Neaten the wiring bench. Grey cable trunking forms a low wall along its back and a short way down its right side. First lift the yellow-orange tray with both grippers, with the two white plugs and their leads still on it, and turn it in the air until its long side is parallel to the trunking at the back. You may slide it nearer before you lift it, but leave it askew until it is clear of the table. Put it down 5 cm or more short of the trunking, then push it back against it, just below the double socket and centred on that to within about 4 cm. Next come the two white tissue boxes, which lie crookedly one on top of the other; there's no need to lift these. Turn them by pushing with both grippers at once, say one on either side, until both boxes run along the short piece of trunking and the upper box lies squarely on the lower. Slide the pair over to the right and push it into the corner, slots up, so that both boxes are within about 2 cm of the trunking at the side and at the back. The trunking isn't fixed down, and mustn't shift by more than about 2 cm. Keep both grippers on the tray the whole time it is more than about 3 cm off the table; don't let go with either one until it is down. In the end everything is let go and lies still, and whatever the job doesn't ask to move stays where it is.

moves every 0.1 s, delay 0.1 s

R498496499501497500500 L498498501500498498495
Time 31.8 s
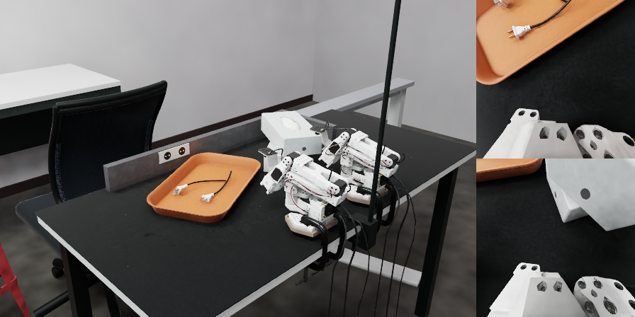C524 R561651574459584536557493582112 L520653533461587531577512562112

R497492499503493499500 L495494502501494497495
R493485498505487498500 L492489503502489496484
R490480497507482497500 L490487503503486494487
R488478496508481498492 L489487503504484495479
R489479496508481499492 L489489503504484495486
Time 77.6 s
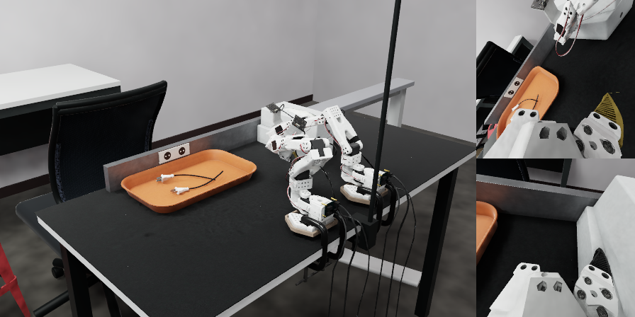C524 R525647628449559563572488569066 L527634567474551582582556491068

R489511485497495498500
R489510486497495498500
R489511485497495498500
R490511486497495498500
R490511486497495498500
R490511486497495498500
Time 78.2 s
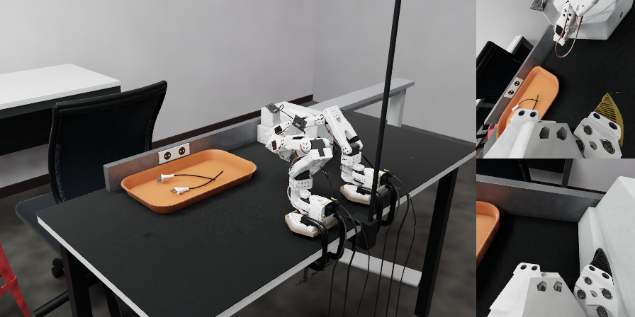C524 R523659620451570552566491575064 L527634567474551582582556491068

R491471509508499506500
R493474509508499506500
R493474509508499506514
R500500500500500500500
R500500500500500500495
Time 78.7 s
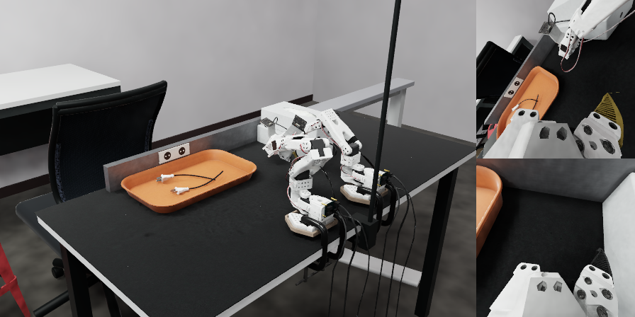C524 R523659620451570552567492574073 L527634567474551582582556491068

R498493503503499501488
R498493503503499501491
R498492503503499501500
R498492503503499501500
R498493503503499501500
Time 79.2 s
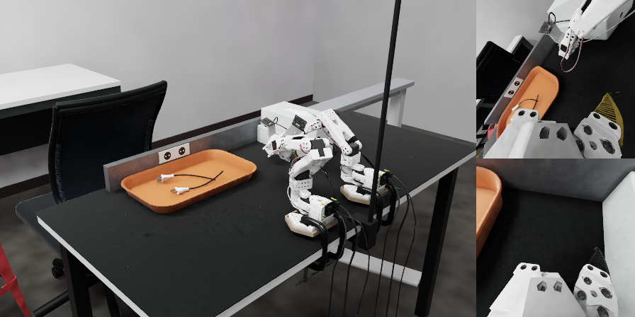C524 R523659620451570552567492574062 L527634567474551582582556491068

R496488504504499502500
R495484505504499503500
R494479507506500505500
R493473509507499506500
R492470510508499506500
R490466510509499507500
R491469510509499507500
R491470510509499507500
R491470510509499507500
R491469511509499507500
R490470510509499507500
R491470510509499507500
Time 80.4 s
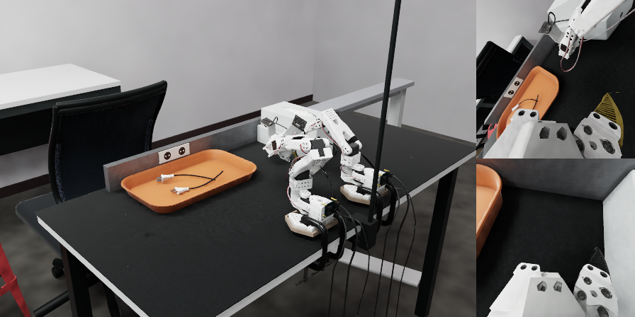C524 R523659620452571551566491574062 L527634567474551582582556491068

R492473509508500507500
R493480507506500505500
R496488505504500503500
R498492503503500502500
R497494502
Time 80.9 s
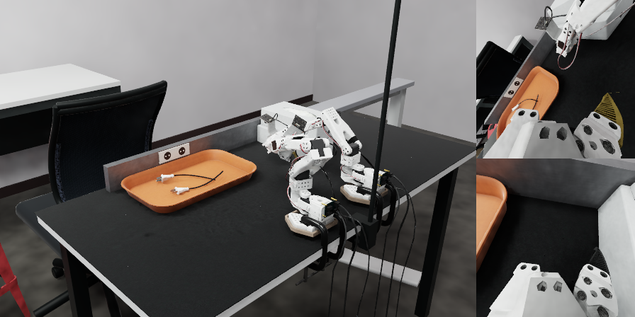C524 R522655621449568554566491574062 L527634567474551582582556491068

R499496501
R500498501
hold
hold
hold
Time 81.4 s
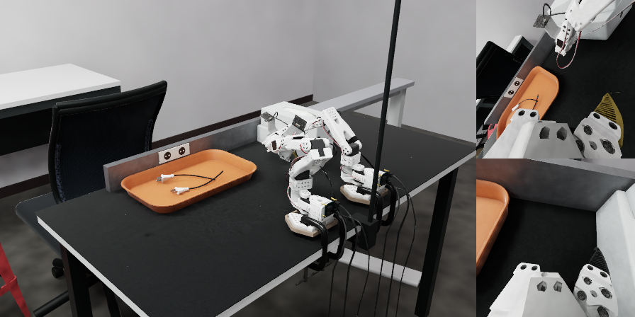C524 R522654621449567554566490574062 L527634567474551582582556491068

R501501502499501500500
R503503503499502500500
R508505507499504500500
R512508510498506499500
R513506511498506500500
R513503512499506500500
